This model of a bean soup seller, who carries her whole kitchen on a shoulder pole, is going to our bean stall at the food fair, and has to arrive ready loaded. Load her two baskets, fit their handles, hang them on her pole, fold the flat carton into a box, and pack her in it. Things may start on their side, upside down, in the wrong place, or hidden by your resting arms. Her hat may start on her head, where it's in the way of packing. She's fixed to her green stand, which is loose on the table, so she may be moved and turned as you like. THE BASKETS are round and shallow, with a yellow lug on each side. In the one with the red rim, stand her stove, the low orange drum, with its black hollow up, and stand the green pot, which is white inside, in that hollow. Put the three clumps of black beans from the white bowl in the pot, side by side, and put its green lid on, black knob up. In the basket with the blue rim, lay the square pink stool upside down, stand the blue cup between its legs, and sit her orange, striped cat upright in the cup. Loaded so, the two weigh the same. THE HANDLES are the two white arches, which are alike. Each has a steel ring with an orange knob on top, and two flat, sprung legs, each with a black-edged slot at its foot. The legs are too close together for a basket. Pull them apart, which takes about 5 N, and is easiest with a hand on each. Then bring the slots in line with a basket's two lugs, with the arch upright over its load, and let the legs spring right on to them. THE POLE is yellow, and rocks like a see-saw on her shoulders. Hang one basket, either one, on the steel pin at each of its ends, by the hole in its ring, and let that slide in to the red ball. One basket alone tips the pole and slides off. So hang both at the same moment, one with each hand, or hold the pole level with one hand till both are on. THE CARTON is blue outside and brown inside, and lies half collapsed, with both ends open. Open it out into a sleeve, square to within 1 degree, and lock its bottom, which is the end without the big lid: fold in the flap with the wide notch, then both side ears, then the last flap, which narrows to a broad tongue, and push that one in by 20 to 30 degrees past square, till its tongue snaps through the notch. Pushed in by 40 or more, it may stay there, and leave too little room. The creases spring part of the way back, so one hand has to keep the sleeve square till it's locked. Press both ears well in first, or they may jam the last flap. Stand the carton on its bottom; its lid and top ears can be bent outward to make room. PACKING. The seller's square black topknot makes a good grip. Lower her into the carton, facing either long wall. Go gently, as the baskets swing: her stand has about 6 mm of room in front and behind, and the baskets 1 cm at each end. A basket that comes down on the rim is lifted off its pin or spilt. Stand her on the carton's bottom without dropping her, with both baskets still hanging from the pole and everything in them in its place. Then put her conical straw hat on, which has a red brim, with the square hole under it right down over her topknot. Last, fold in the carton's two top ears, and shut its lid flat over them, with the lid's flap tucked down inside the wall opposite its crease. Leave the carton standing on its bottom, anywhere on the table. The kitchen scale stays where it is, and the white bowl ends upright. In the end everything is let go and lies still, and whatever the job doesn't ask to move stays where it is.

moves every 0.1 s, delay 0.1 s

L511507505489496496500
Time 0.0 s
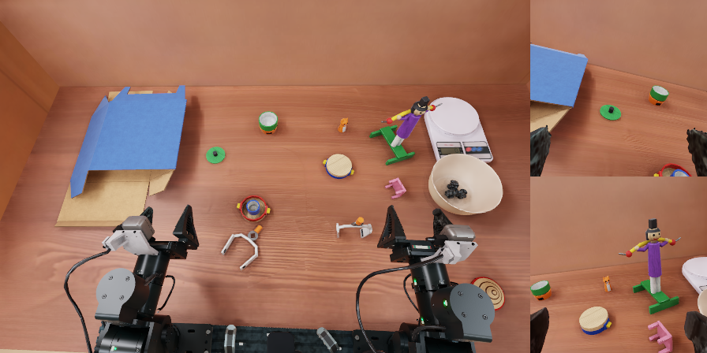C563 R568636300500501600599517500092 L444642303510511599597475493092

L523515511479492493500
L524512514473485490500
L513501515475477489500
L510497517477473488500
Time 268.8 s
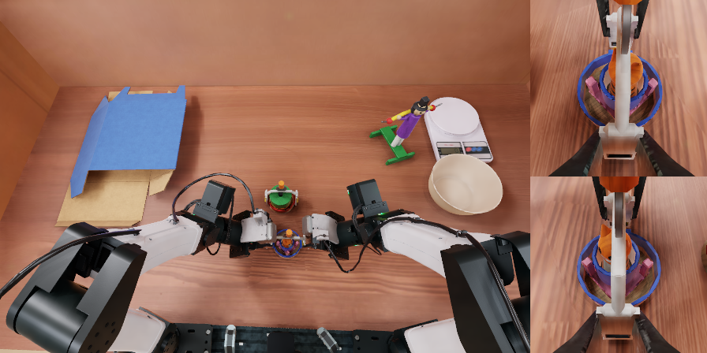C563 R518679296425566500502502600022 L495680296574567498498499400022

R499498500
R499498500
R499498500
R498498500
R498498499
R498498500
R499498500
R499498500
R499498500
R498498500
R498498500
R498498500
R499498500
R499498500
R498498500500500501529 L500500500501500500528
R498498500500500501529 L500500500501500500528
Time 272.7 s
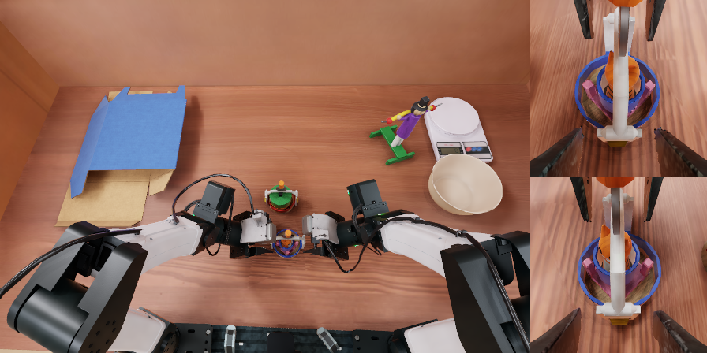C563 R518679296425566500502503600049 L495680296575566497497499400049

hold
R499494506503500501500 L501494505502499500500
R499490511505500501500 L502489510504499499500
R503485511505500501500 L498484510504499499500
R506482509504500501500 L495479509504499499500
R514473510504500501500 L488469510504500498500
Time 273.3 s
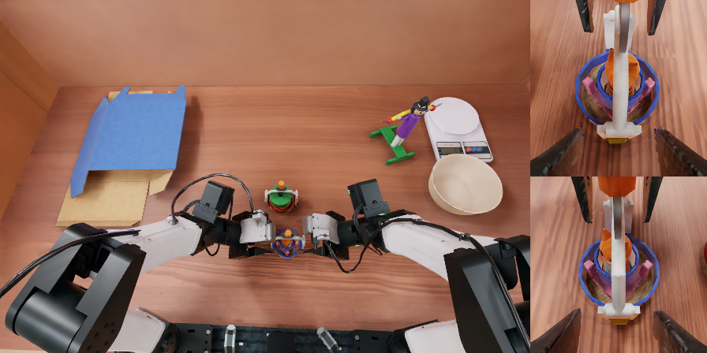C563 R518677295425566500502503600049 L494680295574567497498498400049

R519466513505499501500 L483461512506500498500
R529458532507508501500 L493451532507502496500
R537454550508516500500 L506444549508503495500
R544453559506522499500 L514441561507504495500
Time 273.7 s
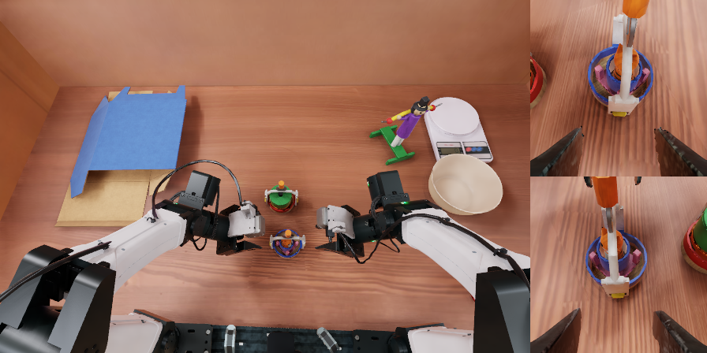C563 R526668298425566504509505599049 L489670299572569498500496400049

R546454559504525498500 L514446559503503495500
R547456557501527497500 L513450557502502496500
R549456556499528496500 L513450557502502496500
R551457556498530495500 L514469539502502496500
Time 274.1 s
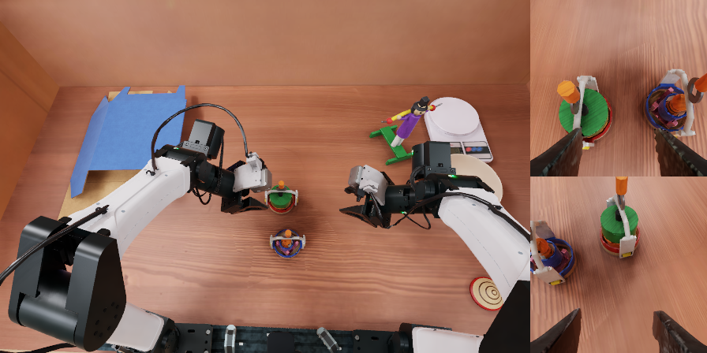C563 R541654315429565525535502594049 L493655318573568496498497400049

R553459557496531495500 L515489523503502496500
R554464555494533496494 L512501507500502497500
R556468555492535497494 L511501505500501497500
R557468554492537497491 L510497503500501497500
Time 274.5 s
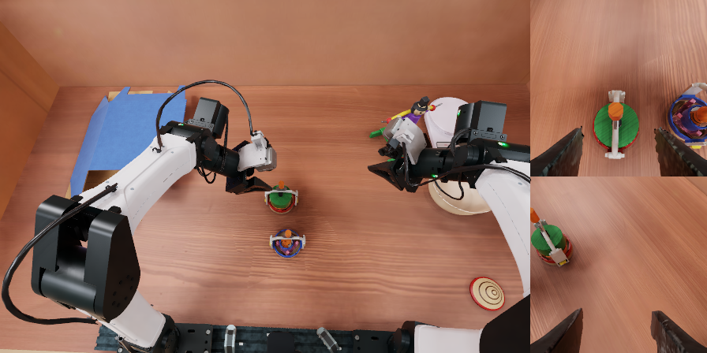C563 R555639330439566544558499582047 L495652325574568497498499400049

R558468554492538497494 L509496501499501497500
R559467554492537497493 L508496499499502497500
R561468554492536497500 L508496499499502497500
R558475550494531497500 L508496499499502497500
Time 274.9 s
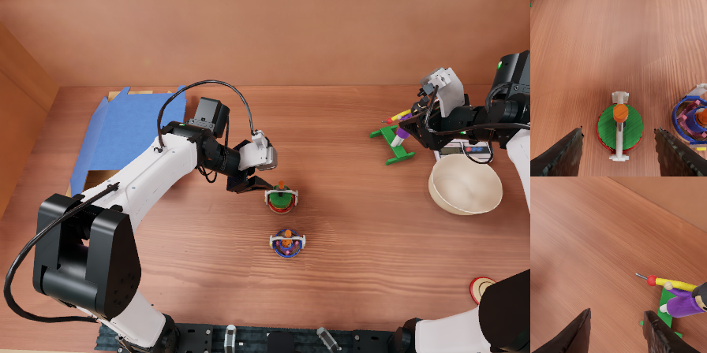C563 R572624348459570559584502555036 L496652326574567498498500400049

R554482545495526497500 L508496500499502497500
R540503529495518497500 L508496500499502497500
R527519517497512497500 L508496500499502497500
R517522508497508497500 L508495500499502497500
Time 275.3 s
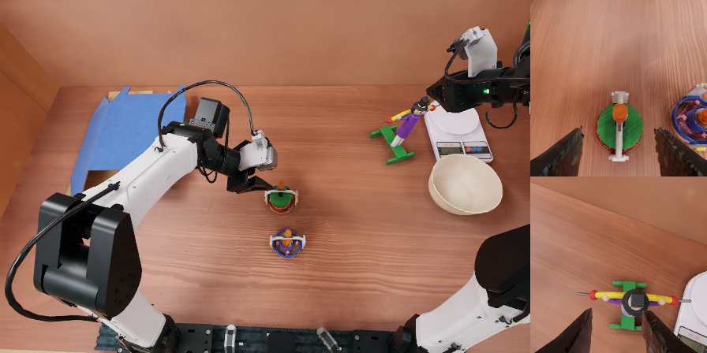C563 R585618360473572564593503536035 L496652326574567498498499400049

R513522503496506498500 L508494500499502497500
R512516502496505498500 L508494500500502497500
R511512502497504498500 L508493500500502497500
R511510502497504498500 L508494500500502497500
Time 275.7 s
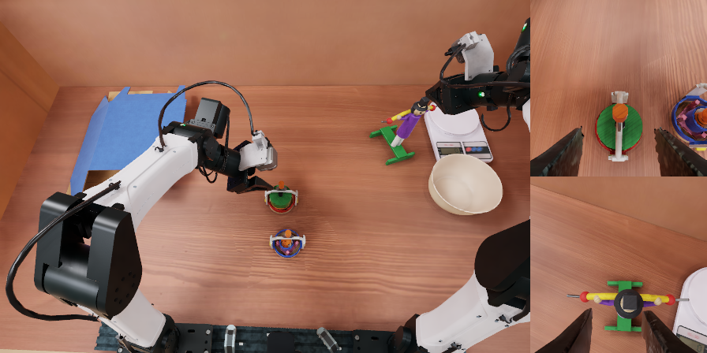C563 R586621361475572565594503534035 L496653326574567498498499400049

R511510502497504498500 L508494500500502497500
R511510502497504498500 L508493500500502497500
R511510502497504498500 L508494500500502497500
R511510502498504497500 L508494500500502497500
R510510502498503498500 L508493500500502497500
R507509501498502498500 L508493500500502497500
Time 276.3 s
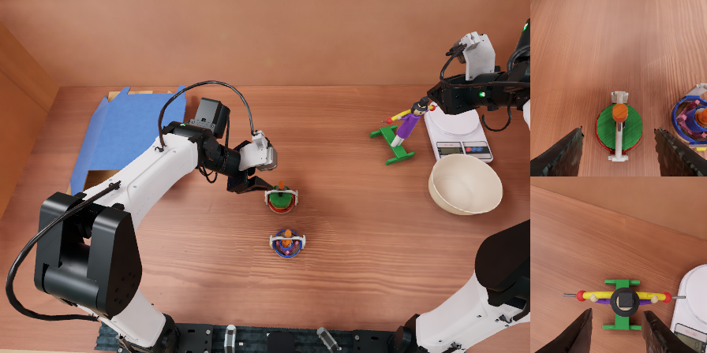C563 R587622361476573565595502532035 L496653326574567498498499400049

R505508501 L508494500500502497500
R504508501 L508493500500502497500
R503508501 L508494500500502497500
R503508501 L508493500500502497500
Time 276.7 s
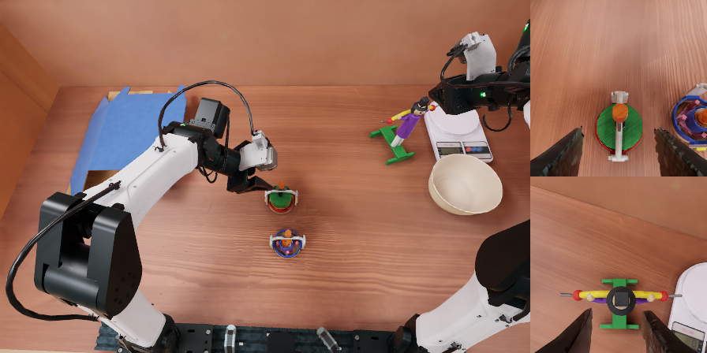C563 R588622361477573565595502531035 L496653326574567498498499400049

R503508501 L508494500500501497500
R503508501 L508494500500501497500
R503508501 L508494499499502497500
R503507501 L507494498499502498500
R502505500 L507494498499502498500
R501502500 L508494498499502498500
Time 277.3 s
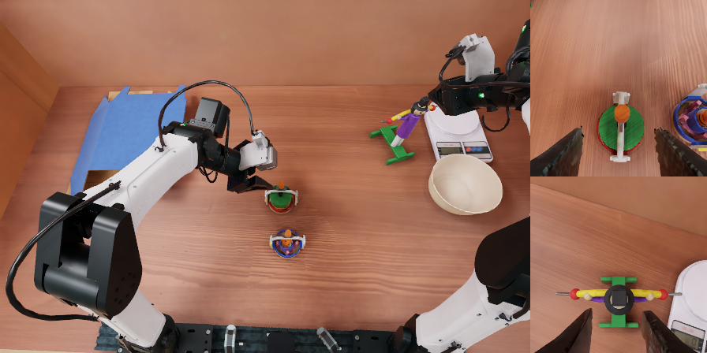C563 R589623361478574564595502530035 L496652326574567498498500400049

L508494499499502498500
L508494499499502497500
L508494499500502497500
L508494499500502497500
L508494499499502498500
L508494499499502497500
R497513506 L508494499500502497500
R493526512500499500500 L508494499500502497500
R491530511 L508494499500502497500
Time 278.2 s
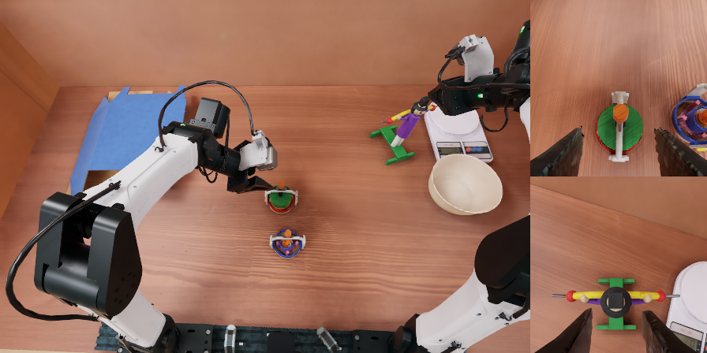C563 R589625363479573565595501530035 L496653326574567498498499400049

R491528508497499502500 L508494499
R490517506 L508494499499502497500
R489510506 L507494500
R488507504 L505495501
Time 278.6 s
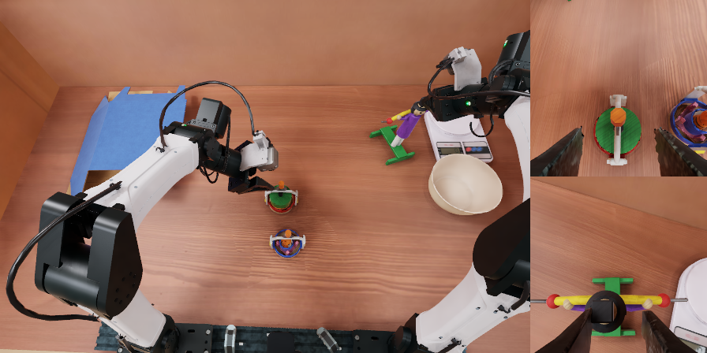C563 R590633365479574564596502529035 L497652326575566497497499400049

R488506504 L503495501
R489505502 L503496501
R489503502 L503496501
R489502502 L503496501
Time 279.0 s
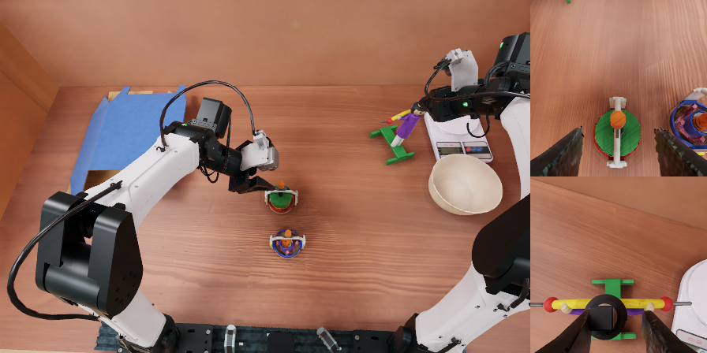C563 R590635366479574564596502529035 L497652326575566497497499400049

R490502502 L503496501
R490502502 L503496501
R490501502 L502497501
R490501501 L502499501
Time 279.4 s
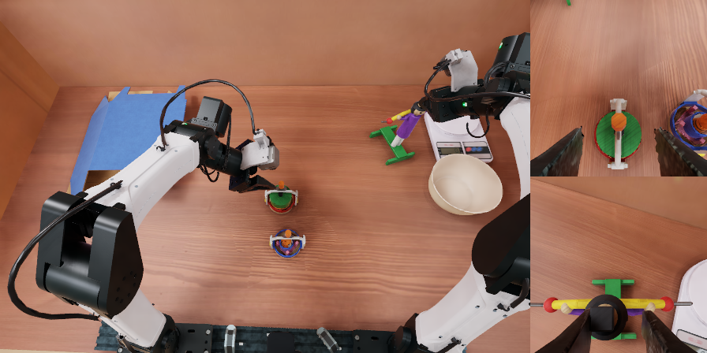C563 R590635366479574564596502529035 L498651326576565496496499400049

R490501501 L501500500
R490501501
R490501501
R490501502
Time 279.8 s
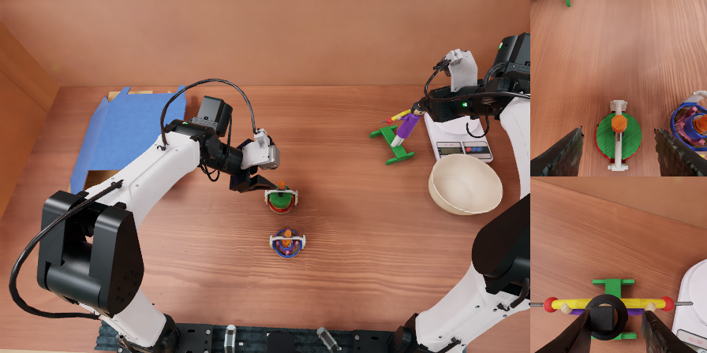C563 R590635366479574564596502530035 L498651326576565496496499400049

R491500501
R495500501
R497500501
R497500501
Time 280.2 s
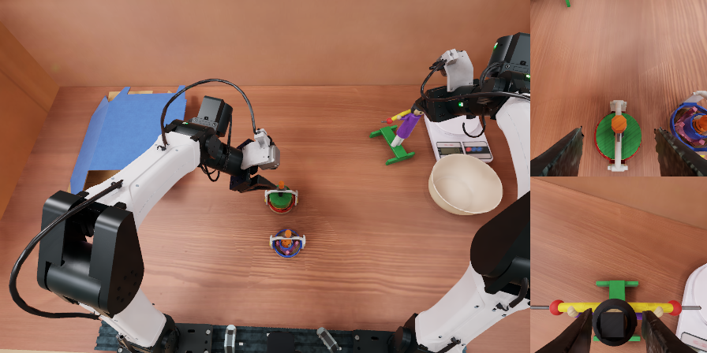C563 R588635366478574563595502531035 L498651326576565496496499400049

R497500501
R497500501
R497500501
R497500500
R498500500
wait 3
R499500500500500500473
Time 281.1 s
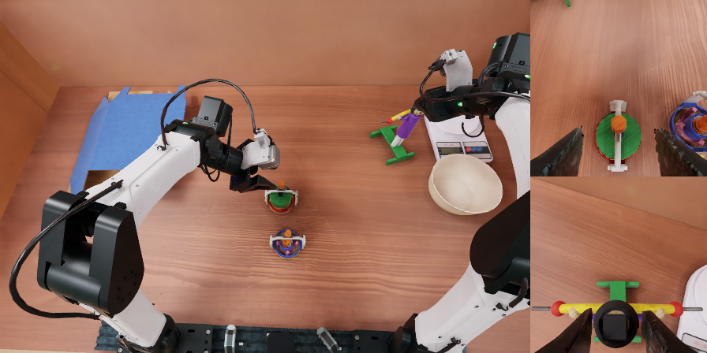C563 R587635367478574563595502531035 L498651326576565496496498400049

R499500500500500500473
R499500500500500500488
R499500500500500500494
R499500500500500500494
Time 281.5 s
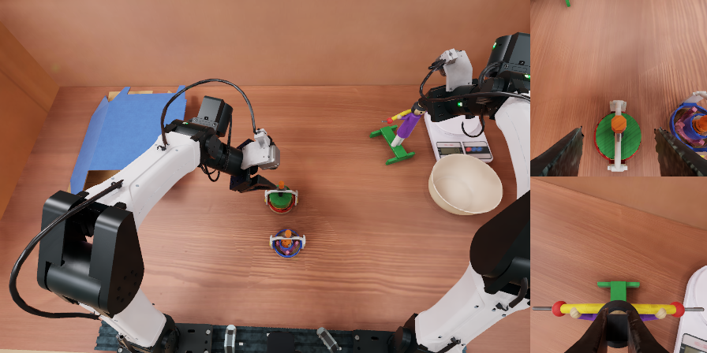C563 R587635367477574564595503531014 L498651326576565496496498400049

R499500500500500500494
R500498502
R500496503501500499490
R500489503
R500483503
R501469503
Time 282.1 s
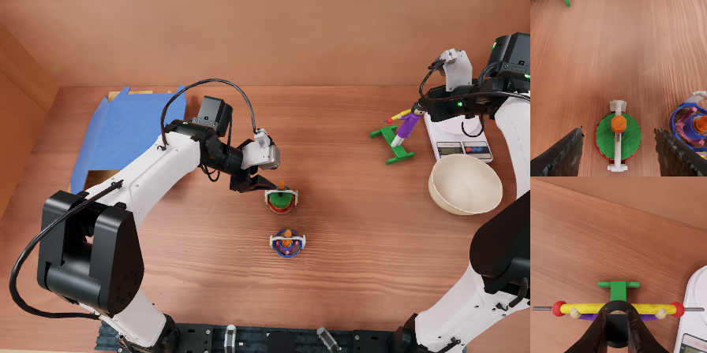C563 R587635367478574563595503531014 L498651326576565496496498400049

R501456503
R479460507505506499490
R457465512508511499490
R440471509508515500490
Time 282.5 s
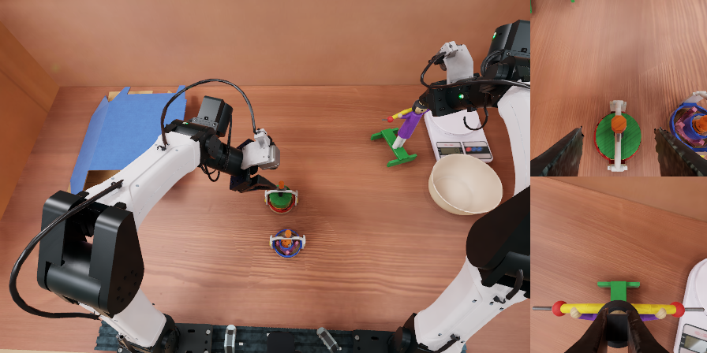C563 R585633368480577560596503528014 L498651326576565496496498400049

R436472499505518502490
R444468498506523502490
R449470500507526501490
R452471501507527501490
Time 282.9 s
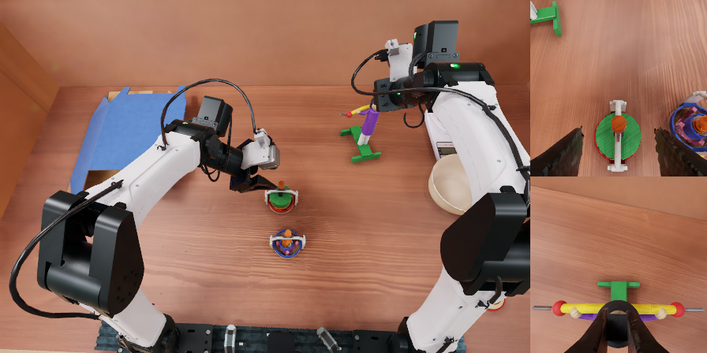C563 R560634371488578561599502516014 L498651326576565496496498400049

R453472502507527501490
R468479506508523501490
R481489510508519501490
R498493511508514501490
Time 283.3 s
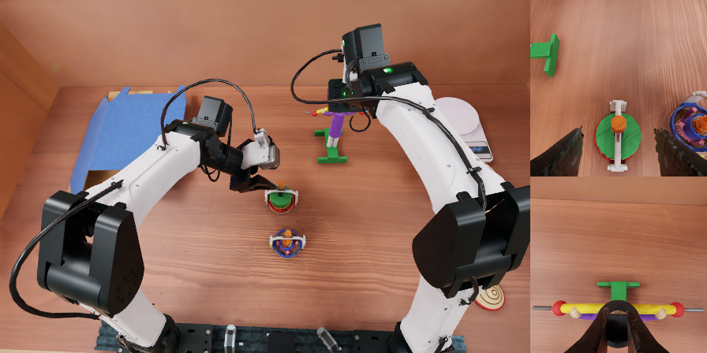C563 R540634369499578562600502499014 L498651326576565496496498400049

R507498510507510500490
R509501507505507499490
R508502502502505499490
R507501499501503499490
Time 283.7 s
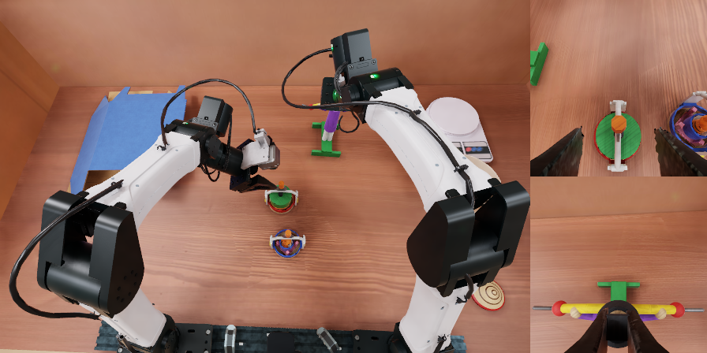C563 R539635372503574567600504491014 L498651326576565496496498400049

R508501499
R508500498
R507500498
R507500498
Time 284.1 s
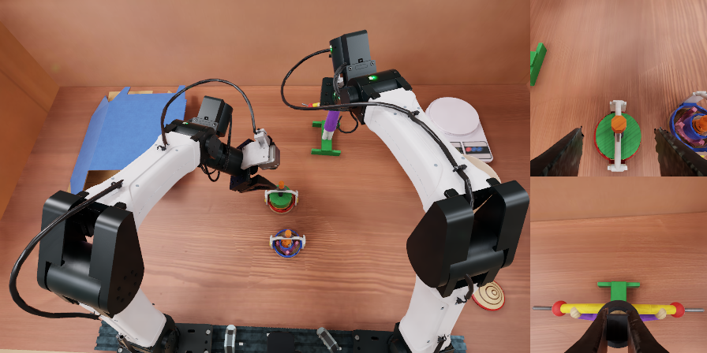C563 R539635373504574568599503490014 L498651326576565496496498400049

R507500498
R507500498
R507500498
R505500498 L499500501501499501500
R503500499 L498499502
R504500499499502499521 L498500502
R504500499499502499521 L498500502
R504500499500502499515 L498500502
R503499500 L498499502
R503498500 L498499502
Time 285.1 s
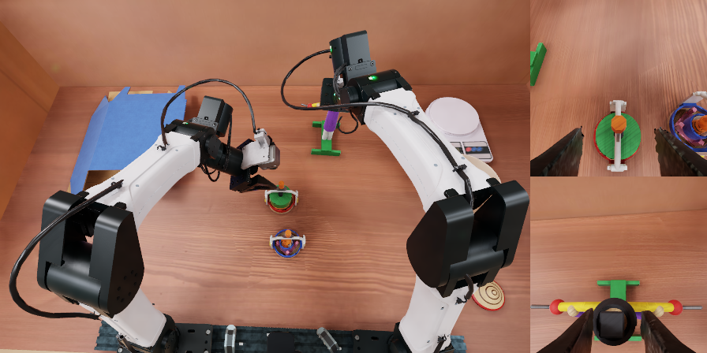C563 R540636372505574567599504489033 L498651326576565496496498400049

R503496501 L498500502
R502496503 L498499502
R502495504 L498500502
R502488504 L498500502
R502481504 L498500502
R502466505 L498499502
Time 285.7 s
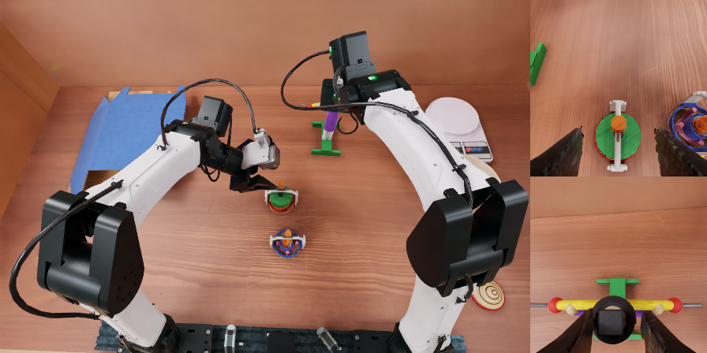C563 R540636372505575566599503489033 L498651326576565496496498400049

R501451506503501499500 L498500502
R496462488506489501500 L498499502
R492482469508478502500 L498499501
R488499447504467501500 L498500502
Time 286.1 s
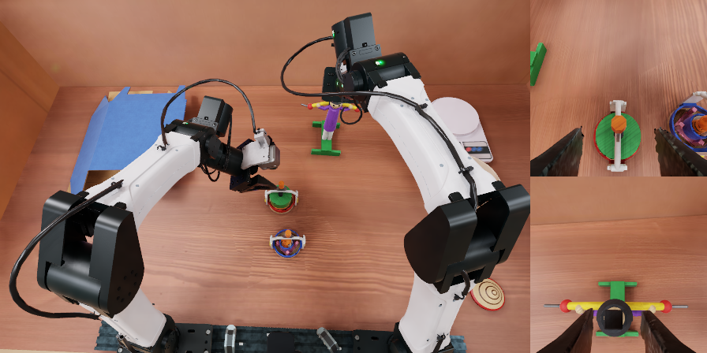C563 R539630370503575566600503492033 L498651326576565496496498400049

R483494441505461502500 L498500502
R478489441506457503500 L498500502
R479492441506457503500 L498499502
R479495442507456504500 L498500501
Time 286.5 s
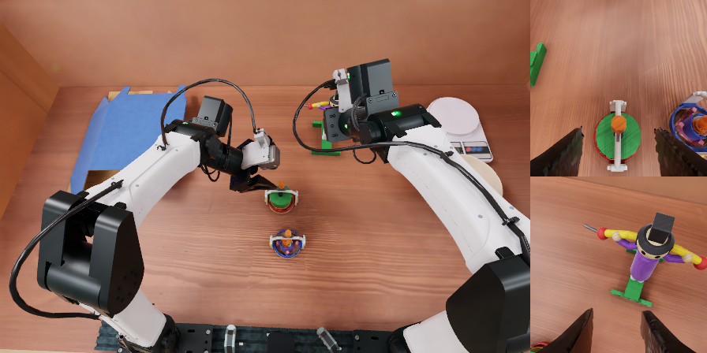C563 R534635352479574563596505527033 L498651326576565496496498400049

R478497442507456504500 L498500501
R478496443508455505500 L498499501
R478494445509455505500 L498499501
R479494446509455506508 L498499501
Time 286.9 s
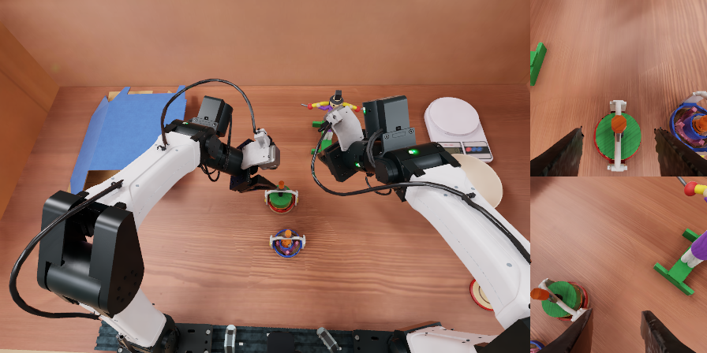C563 R528640334453573549577508563033 L498651326576565496496498400049

R479495445509455506508 L498499501
R479495446510455507507 L498499501
R479494446511455508500 L498499501
R478495440511456509500 L498499501
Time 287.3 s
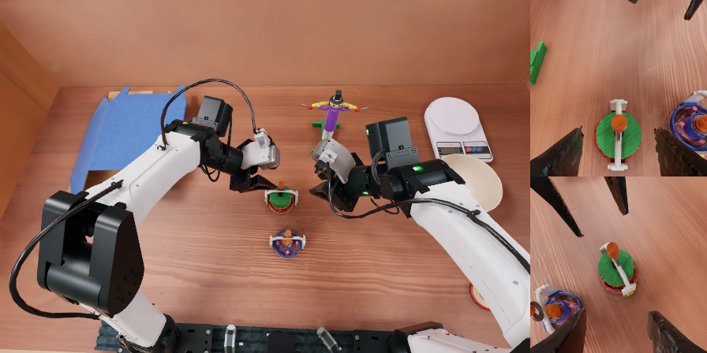C563 R522644317435571525545510589043 L498651326575566496496498400049

R476497433511457510500
R478495450511468509500
R482493472510479509500
R486494486508488507500
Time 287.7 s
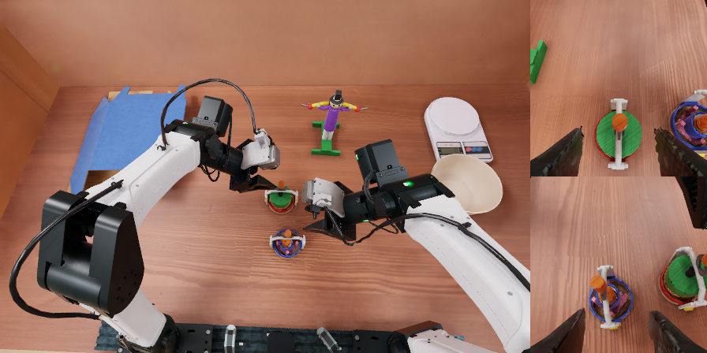C563 R516648300427568502511508599044 L498652326575566496497499400049

R487498489506492506500
R488498489504493505500
R491495491503495505500
R493491494503496505500
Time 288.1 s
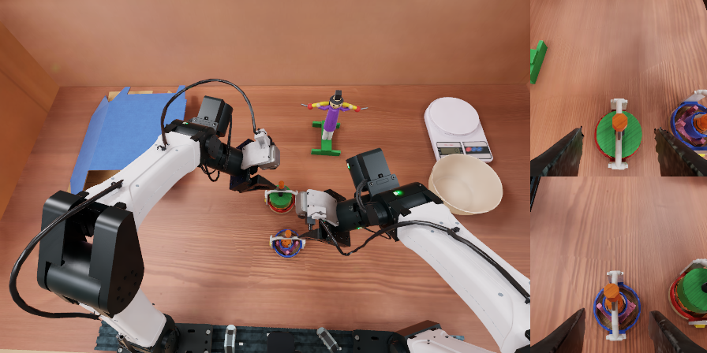C563 R513651297426567500504505600044 L498652326575566497497499400049

R494490496503497505500
R495488497503497505500
R495488497502497505500
R496487497502497505500
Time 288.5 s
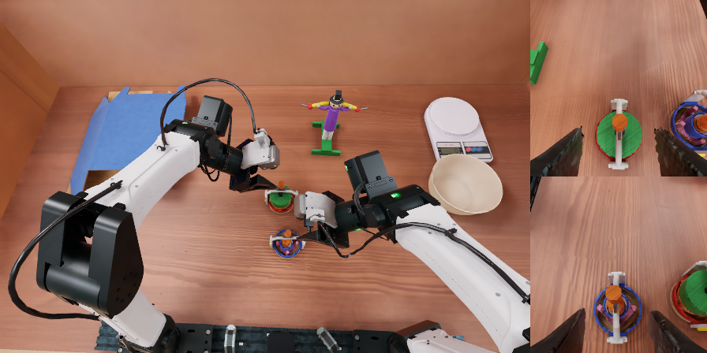C563 R512652297426567499503504600044 L498651326575566497497499400049

R495487497502497505500
R496487497502497504500
R496487497502497504500
R496488497503497504500
R495487498503497505500
R496487498503497505500
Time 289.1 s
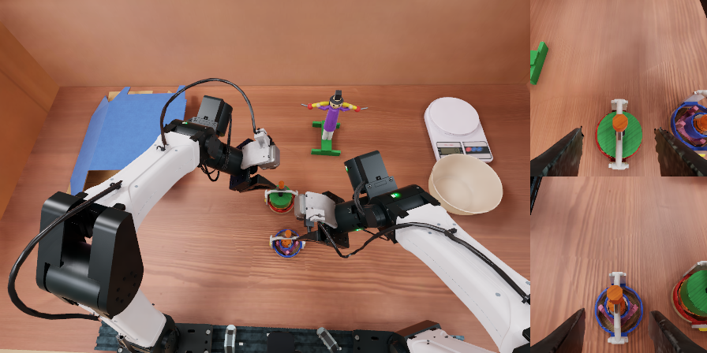C563 R512652296425567499503505600044 L498651326575566497497499400049

R496487498503497504500
R496487498503497504500
R496487498503498504500
R495487498503498505500
R496487498503497505500
R496488497503497504500
R496488497502497504500
R496487497502498504500
R496487497502497504500
R496488497502497504500
R496487497503497504500
R495487498503497505500
R496487498503497504500
R496487498503497504500
R496487498503498505500
R496487498503498504500
R496487497503497504500
R496487498503497504500
R496487498503497504500
R496487498503497504500
R496487498503498504500
R496487498503498504500
R496488498502498504500
R496490498502498504500
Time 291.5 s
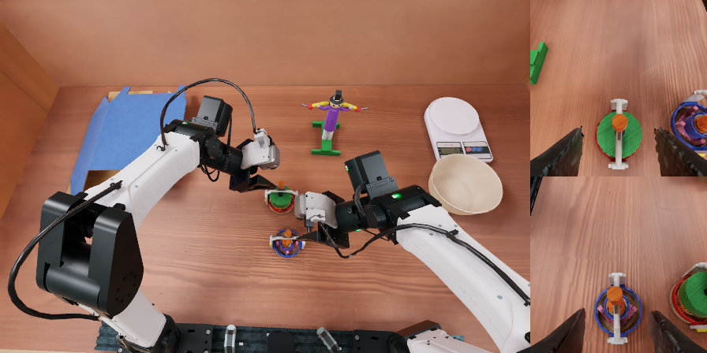C563 R512652296425566500503504600044 L498651326575566497497499400049

R496490498502498504500
R496490498502498504500
R496490498502498504500
R496490498502498504500
R496491498502498503500
R497491498502498503500
R497492499502498503500
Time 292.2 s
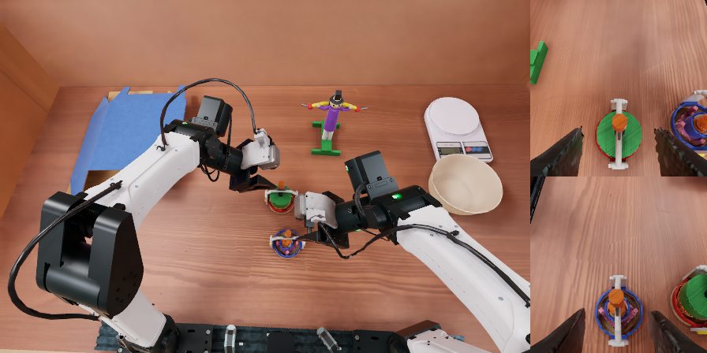C563 R512651296424565499502504600044 L498651326575566497497499400049

R498493499502498503500
R498493500501499502500
R498493500
R498493500
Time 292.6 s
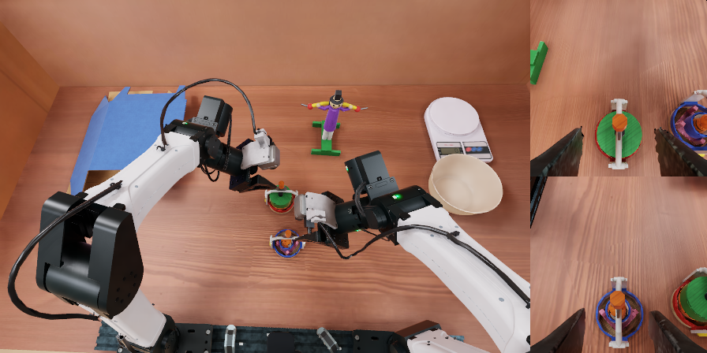C563 R512651296424565499501503600044 L498651326575566497497499400049

R498493500
R498494500
R498494500
R499495500
R499495500
R499495501
R492507501 L508511499
R486518501 L516522499499501499500
R487523498 L515525496497500500500
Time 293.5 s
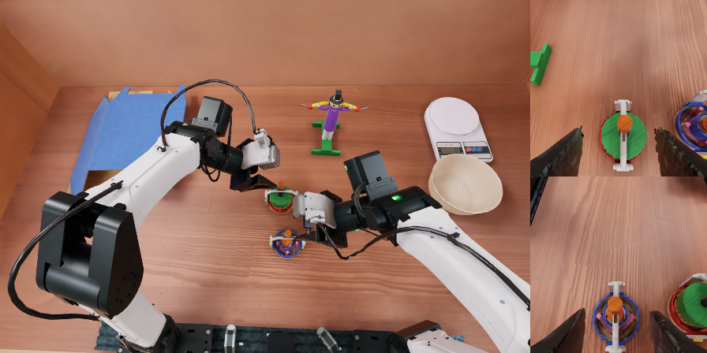C563 R510650297423563501500499600044 L498652327576565499497502400049

R493527495494501498500 L513524495495500501500
R496523497495502498500 L509525495493499502500
R497520499496502497500 L508524497494499502500
R499518498496502497500 L506523497494500502500
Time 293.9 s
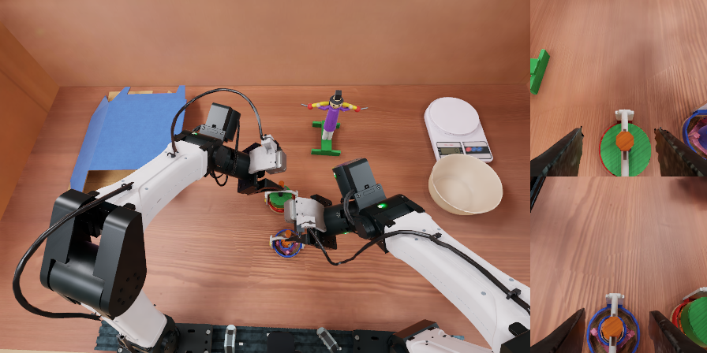C563 R506654296421562500498498600044 L502655327577564500496504400049

R500517500496503497500 L505521497494500502500
R502515500496503497500 L504519497494500502500
R503514500496502496500 L504517497495500502500
R503512500497502496500 L503515497495500502500
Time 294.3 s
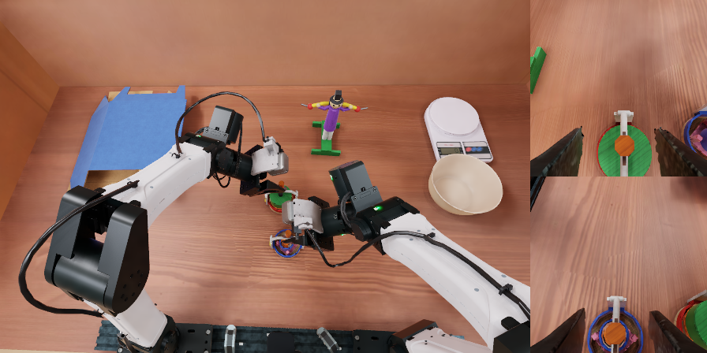C563 R505656296421561499499499600044 L503657326577564499496503400049

R503512500497502497500 L503515497495500502500
R503511500497502497500 L503515497495500502500
R503511500497502497500 L502515497495500502500
R503511500497502497500 L502515497495500502500
R503511500498502497500 L502515497495500502500
R503511500498502497500 L503515497495500502500
R502510501498502497500 L502515497495500502500
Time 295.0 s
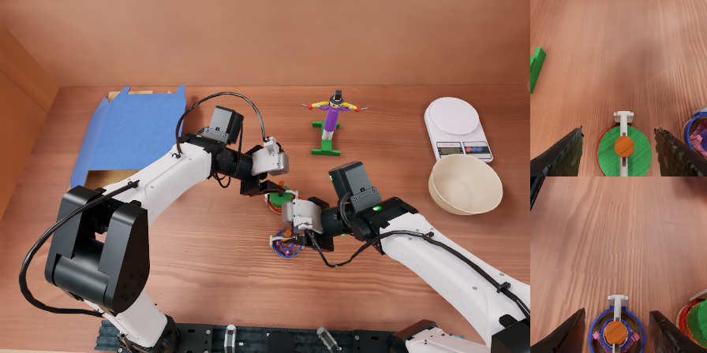C563 R505656296421562499499500600044 L503657326577564499496502400049

R502508501498501497500 L502512498496500502500
R502508501498501498500 L502510498497500502500
R502506501 L502509498497500502500
R501506501 L502509498497500502500
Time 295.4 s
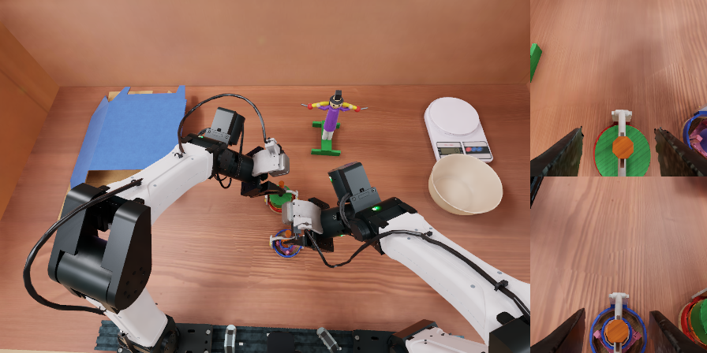C563 R505657296422562499500501600044 L503658326577564498496501400049

R502506501 L501509498497500501500
R502506501 L501509498497500501500
R502506501 L501509498497500501500
R502506501 L501509499497500501500
R501506501 L501509498
R501505501 L501507499
R501503501 L501505499
